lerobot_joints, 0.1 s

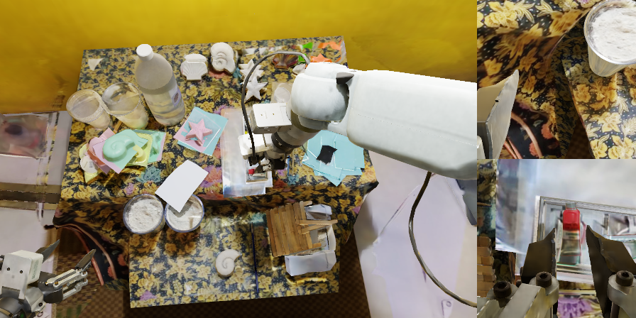R joints 48 73 -106 75 65 -17 -45, 534 -21 168, -3 30 -95, 99 12 0, 18. L joints -40 26 88 -133 -78 34 -7, 370 350 236, 65 -17 -74, -26 -96 0, 74. Camera 294 35 858, 36 -2 -93, -7 -100 0
{"right_j1.pos": 48.4, "right_j2.pos": 72.9, "right_j3.pos": -106.0, "right_j4.pos": 74.9, "right_j5.pos": 65.5, "right_j6.pos": -17.0, "right_j7.pos": -45.4, "right_grip.pos": 20, "left_j1.pos": -39.9, "left_j2.pos": 26.0, "left_j3.pos": 88.3, "left_j4.pos": -133.4, "left_j5.pos": -78.2, "left_j6.pos": 33.6, "left_j7.pos": -6.8, "left_grip.pos": 80}

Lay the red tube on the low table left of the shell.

{"right_j1.pos": 47.8, "right_j2.pos": 73.0, "right_j3.pos": -106.1, "right_j4.pos": 74.3, "right_j5.pos": 65.3, "right_j6.pos": -16.1, "right_j7.pos": -45.5, "right_grip.pos": 20, "left_j1.pos": -39.9, "left_j2.pos": 26.0, "left_j3.pos": 88.3, "left_j4.pos": -133.4, "left_j5.pos": -78.2, "left_j6.pos": 33.6, "left_j7.pos": -6.8, "left_grip.pos": 80}
